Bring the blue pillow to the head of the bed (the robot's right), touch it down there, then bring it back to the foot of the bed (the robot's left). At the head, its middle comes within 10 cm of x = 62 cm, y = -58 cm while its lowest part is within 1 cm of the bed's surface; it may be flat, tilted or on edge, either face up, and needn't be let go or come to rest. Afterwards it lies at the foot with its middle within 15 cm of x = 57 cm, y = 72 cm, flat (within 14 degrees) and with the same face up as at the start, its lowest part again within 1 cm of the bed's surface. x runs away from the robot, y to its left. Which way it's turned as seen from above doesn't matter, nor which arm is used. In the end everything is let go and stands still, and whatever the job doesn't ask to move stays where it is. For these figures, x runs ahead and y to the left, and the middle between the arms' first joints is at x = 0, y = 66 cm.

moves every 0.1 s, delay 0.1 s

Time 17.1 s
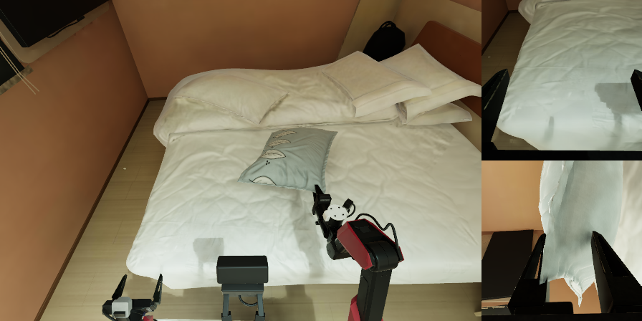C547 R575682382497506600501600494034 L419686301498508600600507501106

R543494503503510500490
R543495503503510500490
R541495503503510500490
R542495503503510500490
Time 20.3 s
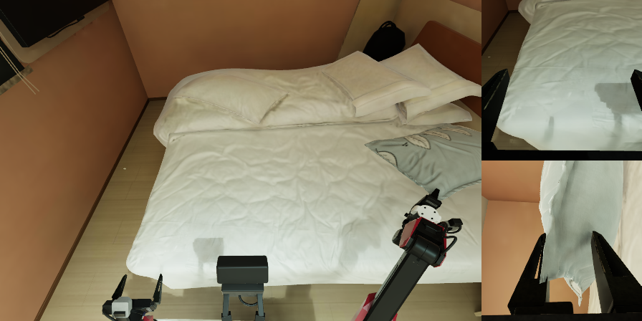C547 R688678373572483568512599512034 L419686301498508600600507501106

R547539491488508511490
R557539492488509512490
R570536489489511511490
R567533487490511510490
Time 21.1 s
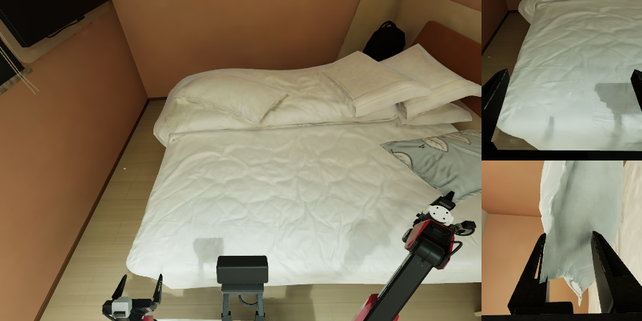C547 R700679371576484562512599510034 L419686301498508600600507501106

R572536487490511511490
R568535486491511511490
R563534486491510511490
R569535485491511511490
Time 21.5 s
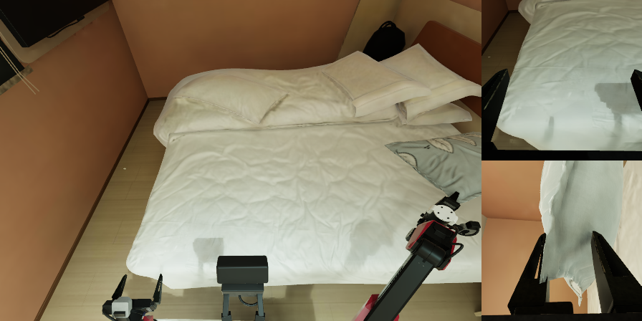C547 R705680371578485561512599510034 L419686301498508600600507501106

R563534486491510511490
R571539488491511511490
R566538489491510511490
R561538489491509511490
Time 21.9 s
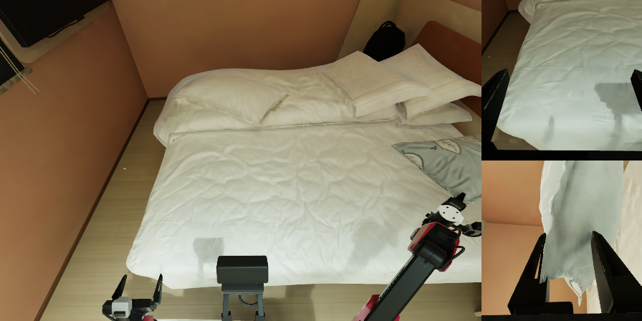C547 R711681370579485559512599509034 L419686301498508600600507501106

R570541490491510511490
R565541490491509511490
R560540491491509511490
R567543492491509511490
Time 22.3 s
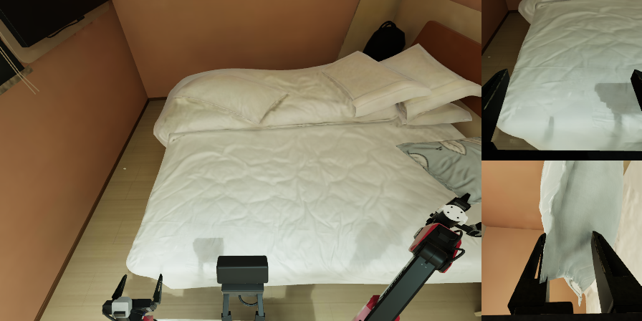C547 R716682370581485557512599509034 L419686301498508600600507501106

R562542492491509511490
R558541492491508511490
R561552496491508512490
R557551495491508512490
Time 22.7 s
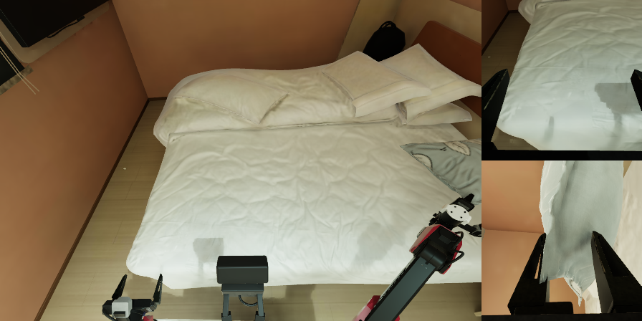C547 R720683370582485556512599509034 L419686301498508600600507501106

R552550495491507512490
R556561499490507513490
R552559499491507513490
R548557498491506513490
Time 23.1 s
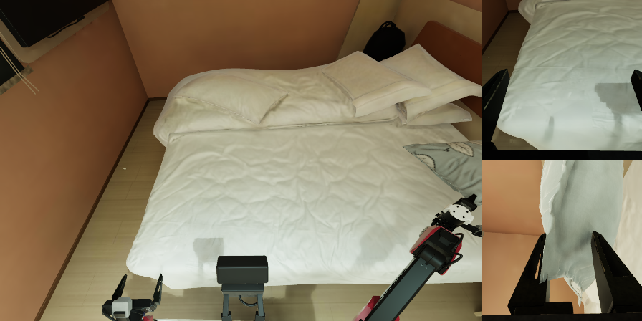C547 R724684370582485555512599508034 L419686301498508600600507501106

R545555498491506513490
R547562500490506513490
R544560499491506513490
R542572500490506513490
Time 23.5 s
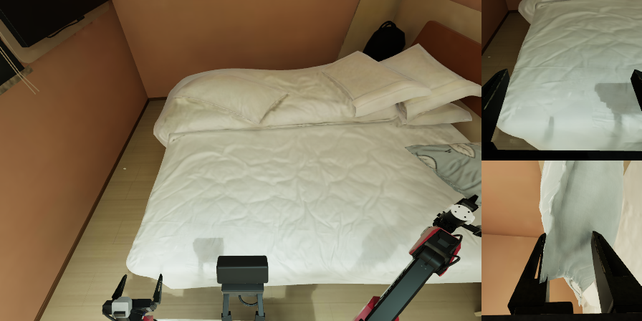C547 R727687371583486554512599508034 L419686301498508600600507501106

R539570499490505513490
R536567498490505513490
R533565498490505513490
R531573498490505513490
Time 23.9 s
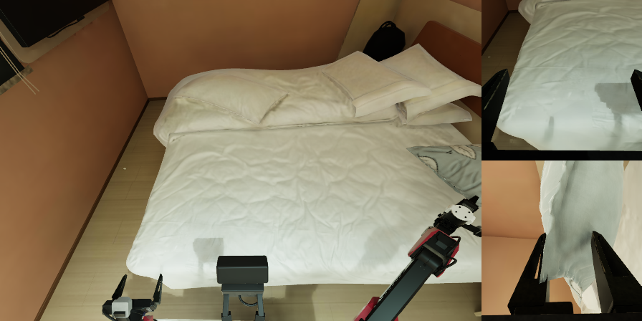C547 R730689372583486554511599507034 L419686301498508600600507501106

R528569497491504513490
R526574497490504513490
R523570496490504513490
R521573496490504513490
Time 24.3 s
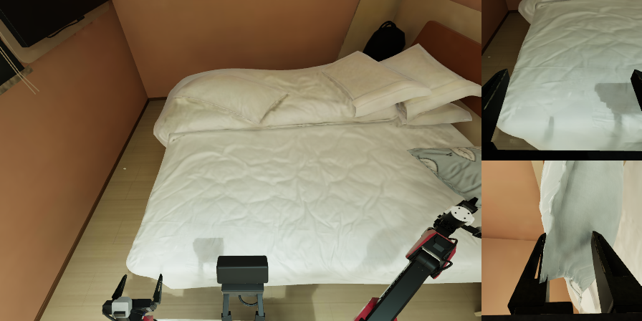C547 R733694372584487553511599507034 L419686301498508600600507501106

R519568496491504513490
R516568495491503513490
R514566495491503513490
R512562494491503513490
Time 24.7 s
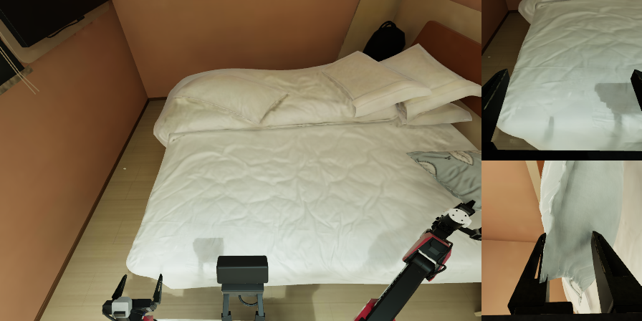C547 R735700373584488553510599507034 L419686301498508600600507501106

R509557494491503513490
R508550494491503512490
R507544494491503511490
R507538495491502511490
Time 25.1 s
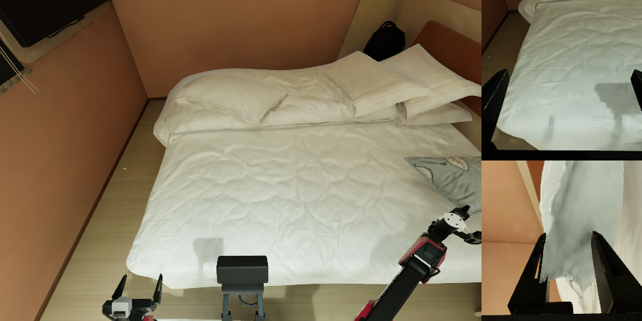C547 R736710372585490552508600506034 L419686301498508600600507501106

R506532496492502510490
R506528496492502510490
R506525495492502510490
R506524495492502510490
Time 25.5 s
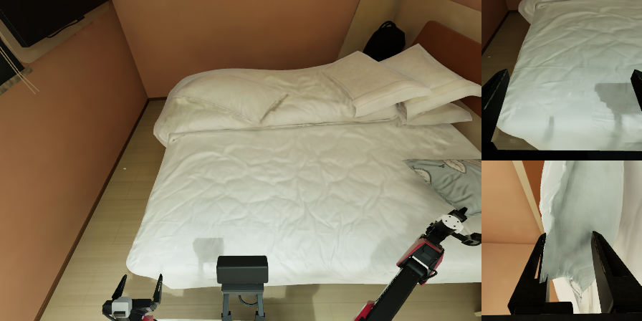C547 R736713372585491552508600505034 L419686301498508600600507501106

R506523495492502510490
R506523496492502510490
R505522496492502509490
R504518497494502507490
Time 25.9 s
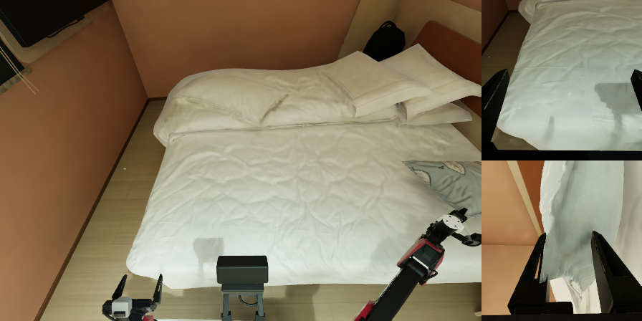C547 R737715372585494552505600503034 L419686301498508600600507501106

R502514498496501506490
R501514499496501505490
R501515499496501505490
R501516498496501505490
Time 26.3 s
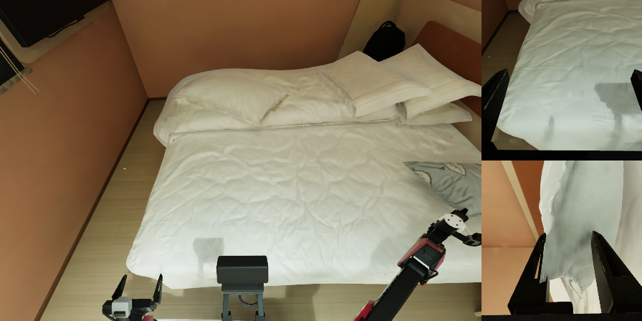C547 R738714372586497551503600502034 L419686301498508600600507501106

R500514498497501504490
R500512499498500503490
R500511499
R500510499
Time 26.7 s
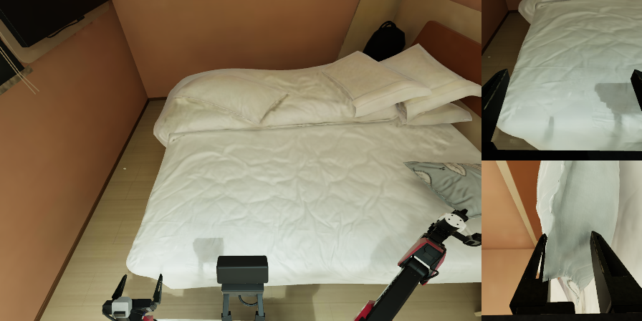C547 R738715371586499551501600501033 L419686301498508600600507501106

R500510500
R500510500
R499509500
R499507500
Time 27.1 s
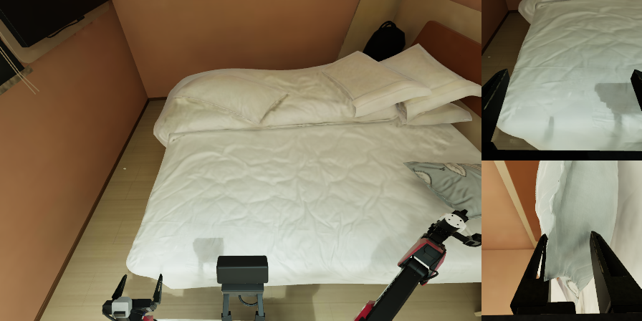C547 R738716371586500551500600500032 L419686301498508600600507501106

R499504501
R499502501
R499502501
R499502501
R499502501
R499502501
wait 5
R500486500500500499490
R500471499501500498490
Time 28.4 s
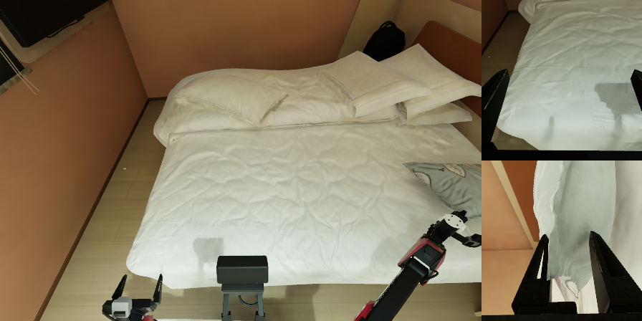C547 R738717371586501551499600499031 L419686301498508600600507501106

R498449498502500496490
R496430498504500494490
R490416493505500492490
R492428494506500492490
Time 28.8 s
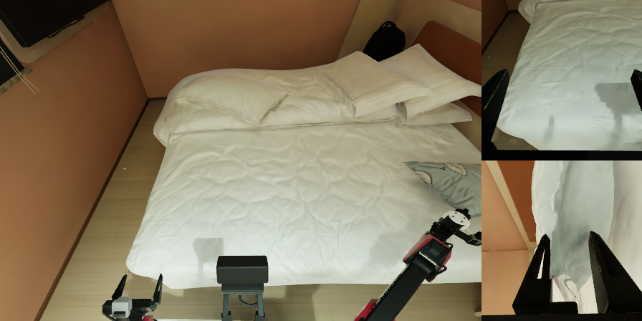C547 R736711370586505551496600496030 L419686301498508600600507501106

R489423491507500491490
R479432491507498491490
R469434491507497490490
R466436493507496490490
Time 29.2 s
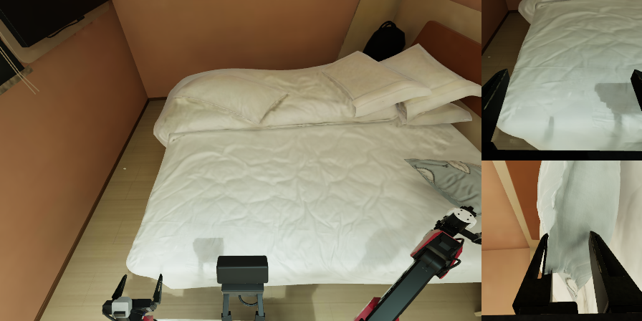C547 R730702366585506552495600496030 L419686301498508600600507501106

R462439499508494490490
R459442506508492490490
R459446509508492490490
R458449511508491490490
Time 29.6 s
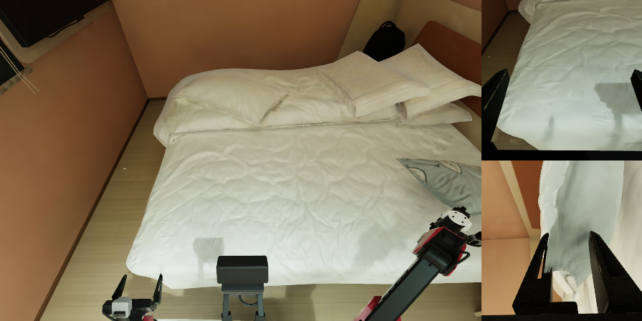C547 R717698365582507557495600495030 L419686301498508600600507501106

R458451511509490490490
R460452511509490491490
R460454511509491491490
R460454511509491491490
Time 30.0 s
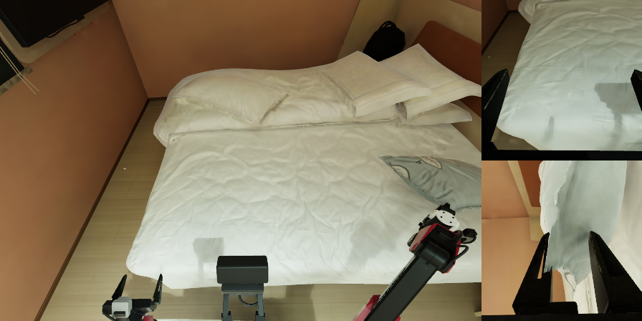C547 R702696368574507567495600495030 L419686301498508600600507501106

R460456511509490491490
R460456511509489491490
R460457511509489492490
R460458511509489492490
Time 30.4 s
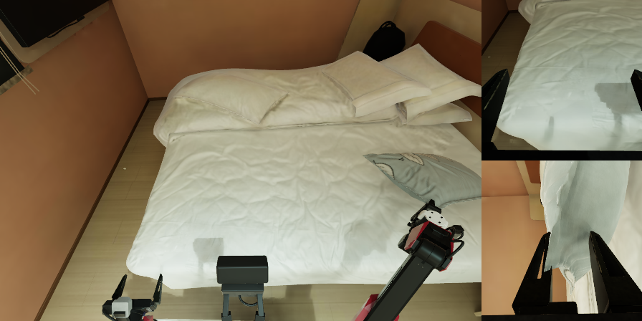C547 R687694371565507575495600495030 L419686301498508600600507501106

R460459511509489492490
R460461510509489492490
R460463510509489493490
R460465509508488494490
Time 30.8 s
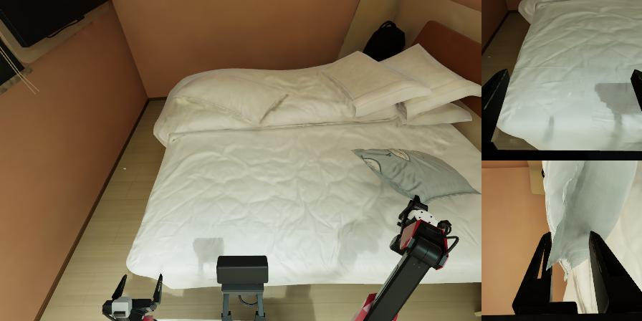C547 R673690375553504584497600497029 L419686301498508600600507501106

R460471508506488495472
R461480506503488497484
R460492506500488500500
R500500500500500500500
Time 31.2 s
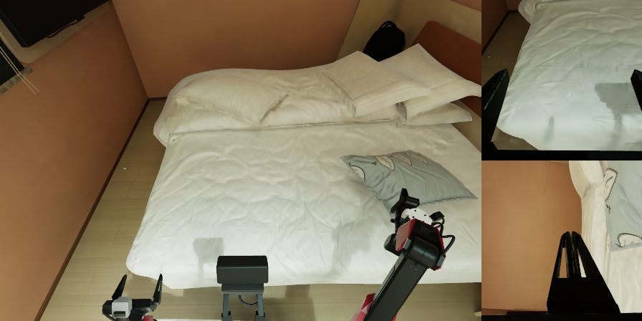C547 R658679378539494592503600505000 L419686301498508600600507501106

R500500500500500500500
R500502499
R496508501
R499507501
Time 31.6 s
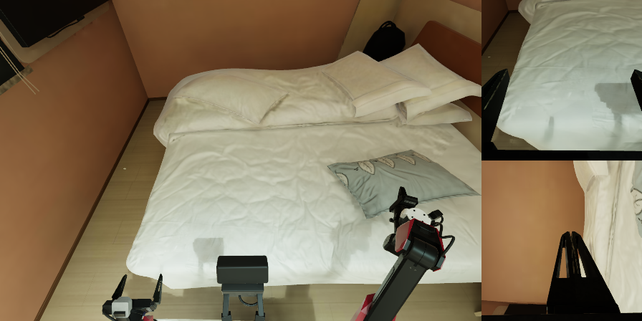C547 R656677378537492592504600507000 L419686301498508600600507501106

R499508501
R499508501
R499509501
R500508500
R500507500
R500505500
R501504500
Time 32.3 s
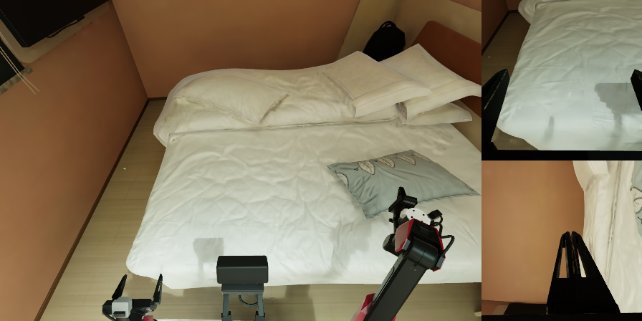C547 R656678378537493593503600507000 L419686301498508600600507501106

R500502500
R500502500
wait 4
R491509493496506502540
R481519486492511504540
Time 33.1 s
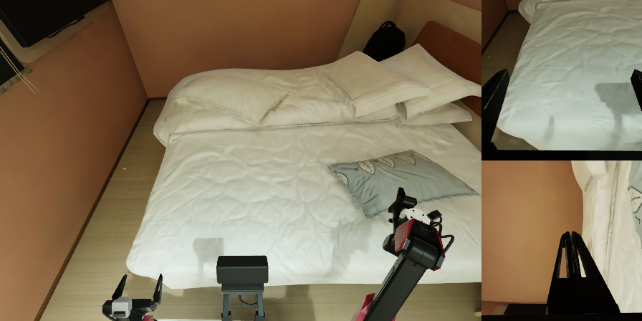C547 R656680378539495592502600505005 L419686301498508600600507501106

R478514490493507503540
R477510490494507503540
R478514486494511503540
R478514489495508503540
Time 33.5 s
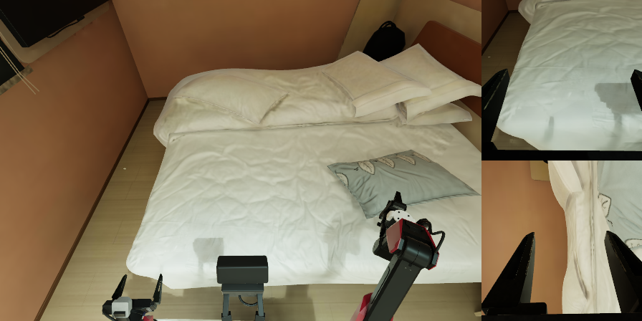C547 R650688372553507585497600494066 L419686301498508600600507501106

R478516491495507503531
R479520489495510504517
R479519491496508504505
R480523494496507504500
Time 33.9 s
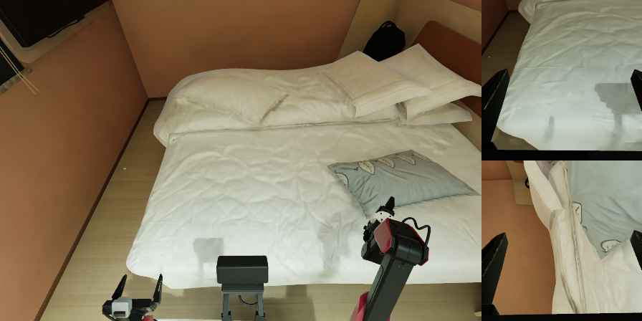C547 R643696367564517575490599487105 L419686301498508600600507501106

R483529493496509505500
R482532494495508505500
R486534497495506504500
R491534499496505504500
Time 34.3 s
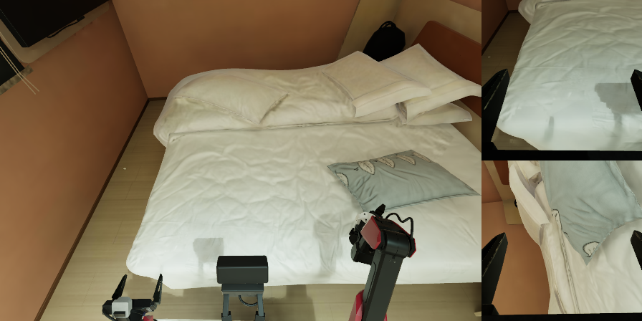C547 R637706364571524566482597484105 L419686301498508600600507501106

R494533499496504504500
R496527500497503503500
R498515501
R500511503499501501500
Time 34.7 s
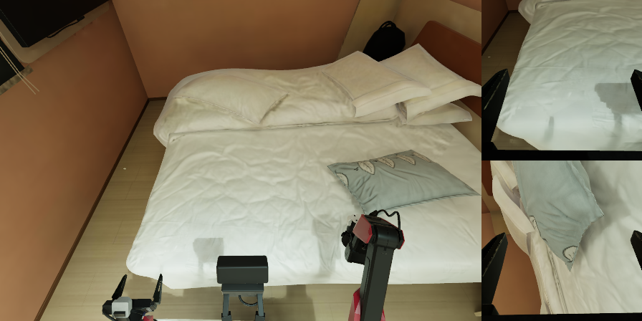C547 R635717363573531561477595479105 L419686301498508600600507501106

R501510503
R502510504500501501500
R502510503
R502507504
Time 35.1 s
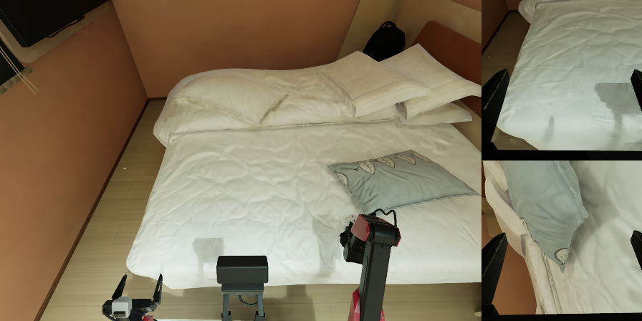C547 R635721364573533559475594478105 L419686301498508600600507501106

R502507503501501501500
R502506503
R503504503501501500500
R502502503
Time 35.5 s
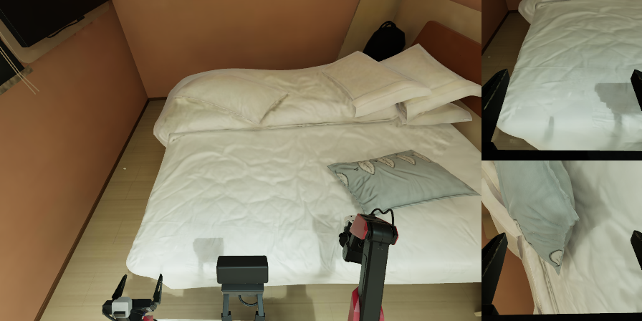C547 R635724364573535559474594477105 L419686301498508600600507501106

R502499502
R502498502
R502497502
R502496502
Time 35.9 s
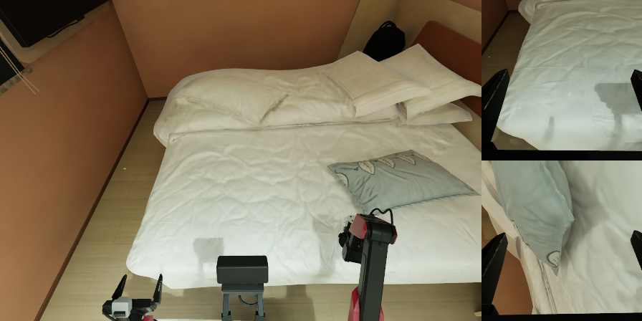C547 R636725364573535558474594477105 L419686301498508600600507501106

R501496502
R501497502
R501497501
R501498501
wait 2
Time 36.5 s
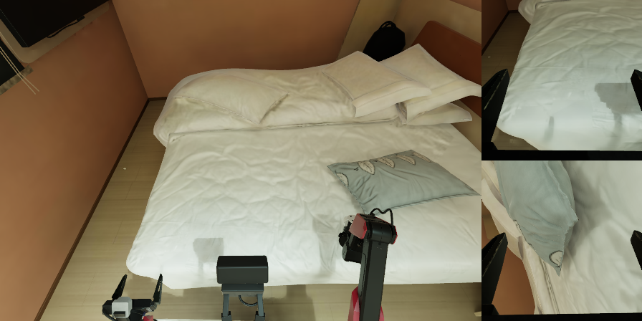C547 R636724365573534559474594478105 L419686301498508600600507501106

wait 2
R507503508
R514507516502500498500
R520512521501500497500
R522517521500500497500
R523517521501501497493
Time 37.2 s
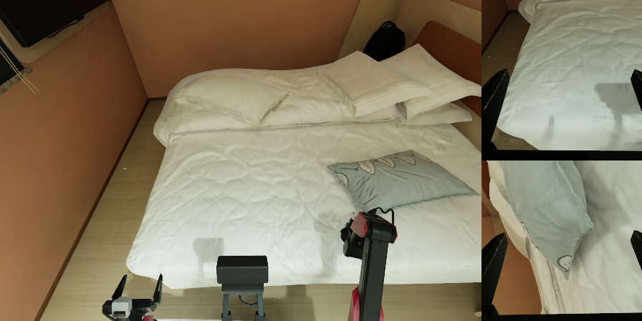C547 R641725372574529560477596483105 L419686301498508600600507501106

R523517520501501497493
R522518521500500496489
R522518521500500496493
R520517518500500497490
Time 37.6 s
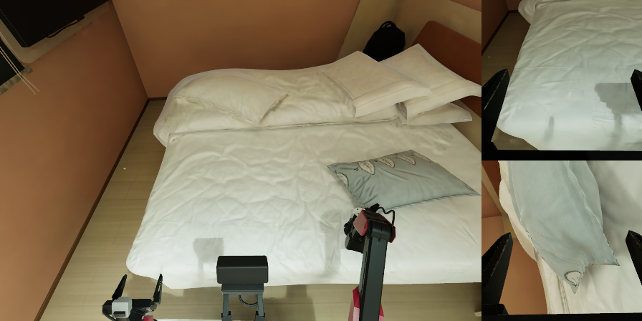C547 R650727381576521561482598488095 L419686301498508600600507501106

R518517514499500498493
R510514507498500499460
R504511501497500500460
R500508499497500501460
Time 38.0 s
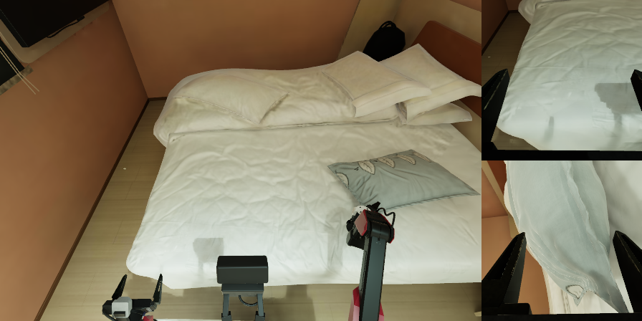C547 R655731386577519561485598489064 L419686301498508600600507501106

R500502500499500500460
R500498501500499499460
R500498501500499499460
R500498501500500500460
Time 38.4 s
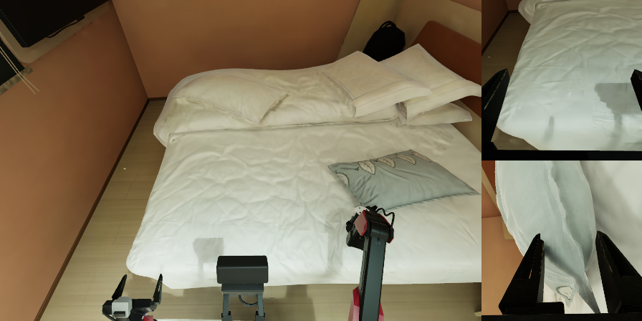C547 R655733385577521561484598487042 L419686301498508600600507501106

R500498501500500500460
R502485502502500498490
R504472504503500497490
R506454506505500495490
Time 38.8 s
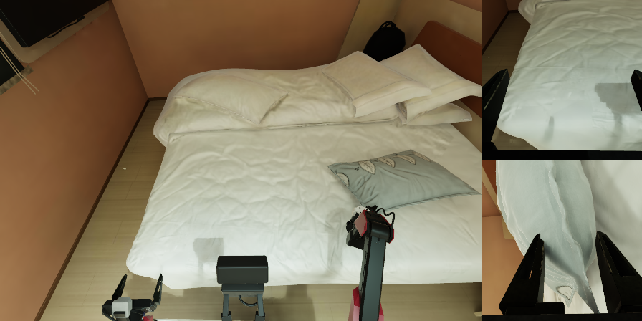C547 R655731385577520561485598486042 L419686301498508600600507501106

R507441507507500493490
R508434508509500492490
R508432508510500493490
R508430508511501492490
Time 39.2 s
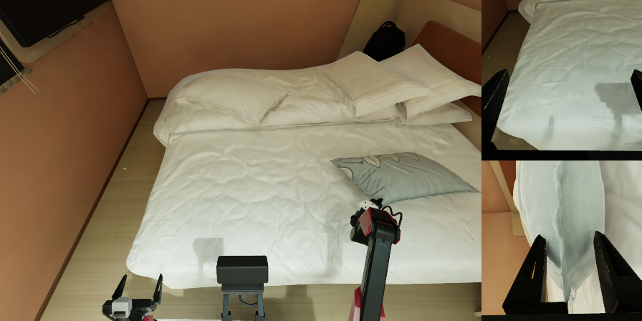C547 R657717387577513562492599489039 L419686301498508600600507501106

R508425509511501491490
R507429508511500492490
R506432506511500493490
R504445503511500494490
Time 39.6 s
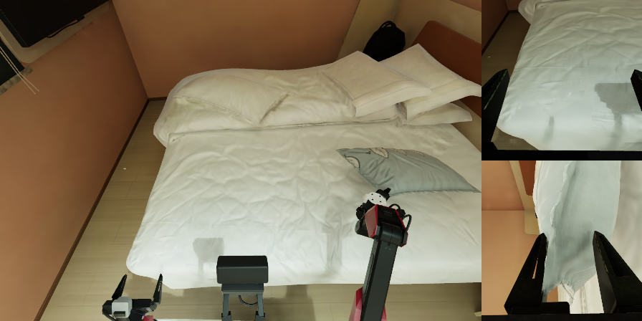C547 R660702390578507562498600491037 L419686301498508600600507501106

R503452502512501495490
R502458502512501495490
R501463502511500496490
R500465501511500496490
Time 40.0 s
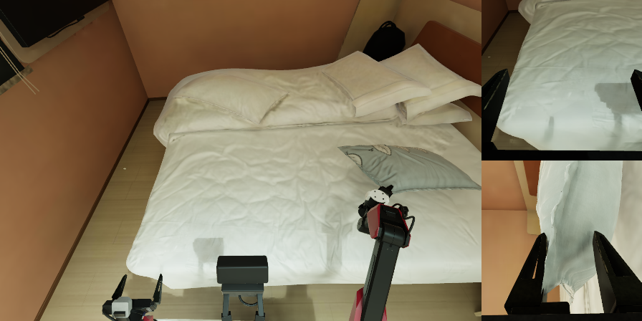C547 R660697390578505562500600492037 L419686301498508600600507501106

R500465501511500496490
R500468501510500496490
R501475501508500497490
R500487500504500499490
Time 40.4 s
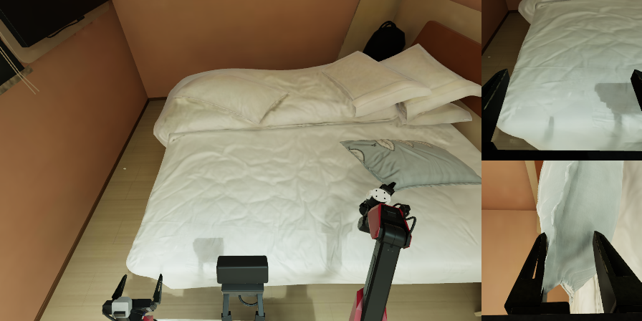C547 R660691391578498563503600499037 L419686301498508600600507501106

R500498500
R500505500
R500506500
R500506500
